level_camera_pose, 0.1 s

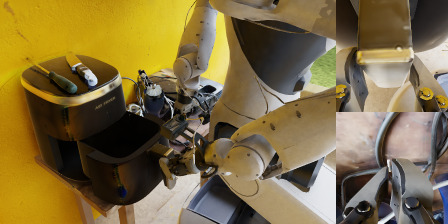R 51 569 846, -8 99 7, -69 0 -72, 1. L 2 490 546, -70 52 48, 56 0 83, 42. Camera 619, 0 52 85, 100 0 0
R513642461492599507431500428001 L500622387430552548556500583042

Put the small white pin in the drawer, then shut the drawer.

R513639461493600505427498432000 L500622387429552548556500583000
